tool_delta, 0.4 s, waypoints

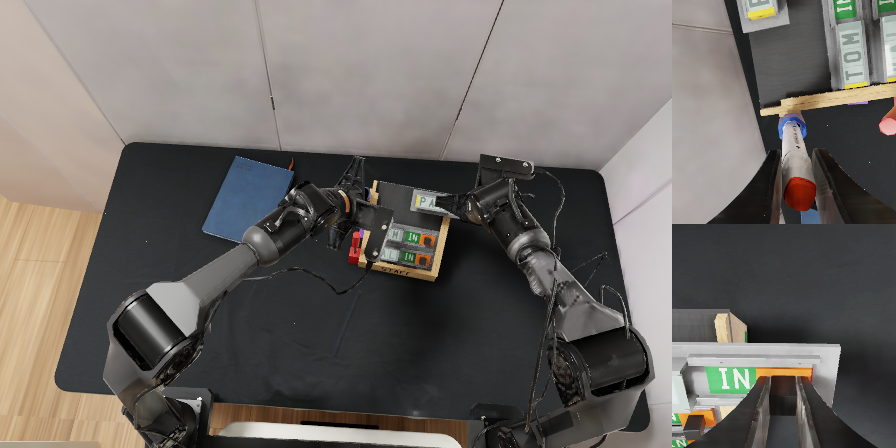R 280 828 407, 16 91 38, 97 -7 -23, 13. L 51 777 399, 37 80 47, -28 58 -77, 17. Camera 1012, 1 91 41, 100 -1 0

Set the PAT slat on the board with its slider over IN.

R526430496496512503487 L504500498499500503483
